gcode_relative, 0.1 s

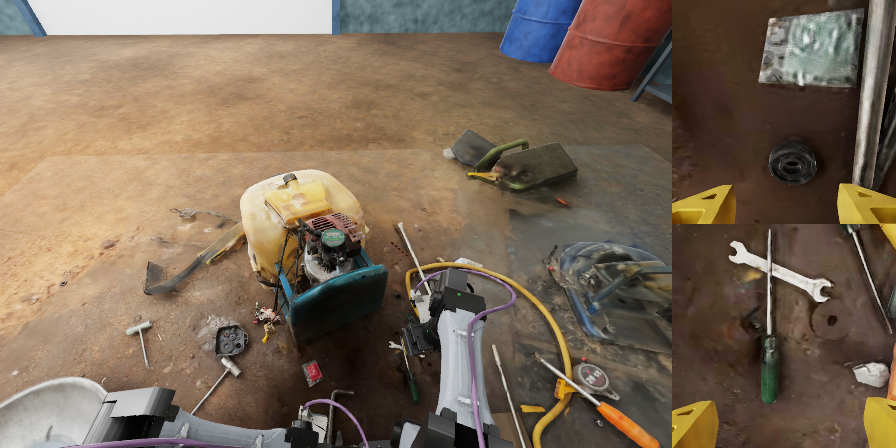R 199 -280 393, 14 1 -99, 9 -100 0, 58. L -18 4 291, 0 1 -100, -18 -98 -1, 41. Camera -84 -48 1106, 70 -4 -72, -5 -100 1

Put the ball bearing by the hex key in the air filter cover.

T1 G91 G1 X0.0 Y0.0 Z0.0 A0.0 B0.0 C0.0 S58.3
T2 G91 G1 X-0.3 Y-0.1 Z-2.1 A0.0 B0.0 C0.0 S44.1
